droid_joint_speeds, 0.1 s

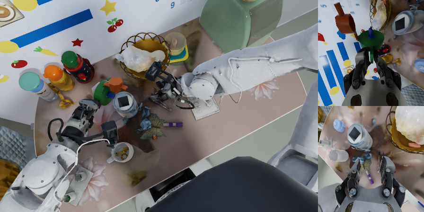R joints 46 -51 -72 -116 40 2 -4, 435 -147 170, 45 51 -73, 48 -83 -28, 60. L joints 16 -28 -14 -121 96 -23 -13, 467 70 317, 60 -67 -44, -33 30 -90, 8. Camera 213 -20 914, 22 -14 -97, -54 -84 0

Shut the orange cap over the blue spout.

[0.16, 0.25, 0.19, -0.07, 0.00, 0.06, 0.35, 0.50, 0.10, -0.14, 0.11, 0.10, 0.42, 0.28, -0.02, 1.00]
